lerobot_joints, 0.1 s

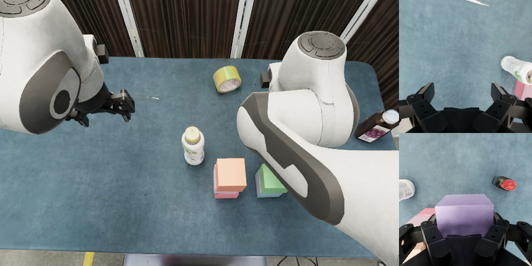R joints 3 -3 1 -136 -1 131 -44, 484 -209 217, -2 -2 -100, 9 -100 2, 67. L joints -23 -14 14 -132 4 119 -64, 468 193 306, -1 0 -100, 16 -99 0, 85. Camera 206 -26 869, 38 1 -92, 2 -100 0
{"right_j1.pos": 3.4, "right_j2.pos": -3.5, "right_j3.pos": 1.5, "right_j4.pos": -135.9, "right_j5.pos": -1.5, "right_j6.pos": 131.3, "right_j7.pos": -43.9, "right_grip.pos": 79, "left_j1.pos": -22.7, "left_j2.pos": -13.8, "left_j3.pos": 14.4, "left_j4.pos": -132.2, "left_j5.pos": 3.9, "left_j6.pos": 118.6, "left_j7.pos": -64.4, "left_grip.pos": 100}

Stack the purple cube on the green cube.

{"right_j1.pos": 2.5, "right_j2.pos": -18.4, "right_j3.pos": -0.7, "right_j4.pos": -151.2, "right_j5.pos": 0.0, "right_j6.pos": 132.8, "right_j7.pos": -45.9, "right_grip.pos": 32, "left_j1.pos": -22.7, "left_j2.pos": -13.8, "left_j3.pos": 14.4, "left_j4.pos": -132.2, "left_j5.pos": 3.9, "left_j6.pos": 118.6, "left_j7.pos": -64.4, "left_grip.pos": 100}
